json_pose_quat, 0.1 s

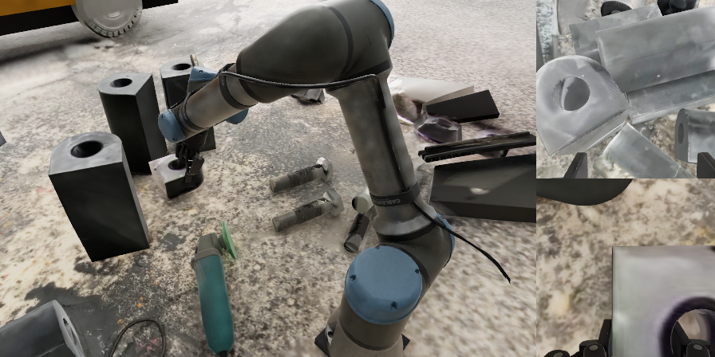R 657 -394 67, 6 36 -93, 99 -15 0, 47. L 368 455 415, 44 0 -90, 2 -100 1, 88. Camera -113 -16 713, 57 -54 -63, -69 -72 0
{"right": {"position": [0.657, -0.394, 0.067], "rotation": [0.120, -0.746, -0.640, -0.143], "gripper": 0.047}, "left": {"position": [0.368, 0.455, 0.415], "rotation": [0.003, 0.974, 0.011, 0.226], "gripper": 0.088}}

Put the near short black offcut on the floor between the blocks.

{"right": {"position": [0.652, -0.342, 0.062], "rotation": [0.135, -0.693, -0.695, -0.136], "gripper": 0.008}}
